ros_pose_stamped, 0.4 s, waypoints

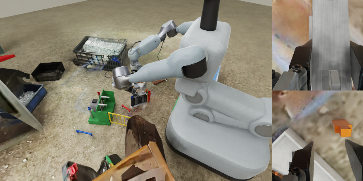R 470 -143 144, -8 5 -100, 56 83 -1, 32. L 373 -27 107, -36 -44 -82, -77 63 0, 29. Camera -36 773 1090, 34 -62 -71, -88 -48 0
right_pose: {position: {x: 0.4705, y: -0.1430, z: 0.1439}, orientation: {x: -0.295, y: -0.954, z: -0.011, w: 0.046}}
right_gripper: {position: 0.0325}
left_pose: {position: {x: 0.3734, y: -0.0269, z: 0.1073}, orientation: {x: 0.408, y: -0.863, z: 0.127, w: 0.271}}
left_gripper: {position: 0.0290}

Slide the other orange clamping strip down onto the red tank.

right_pose: {position: {x: 0.4853, y: -0.1246, z: 0.1030}, orientation: {x: -0.288, y: -0.956, z: -0.018, w: 0.059}}
left_pose: {position: {x: 0.3732, y: -0.0267, z: 0.1073}, orientation: {x: 0.408, y: -0.863, z: 0.127, w: 0.270}}
left_gripper: {position: 0.0000}
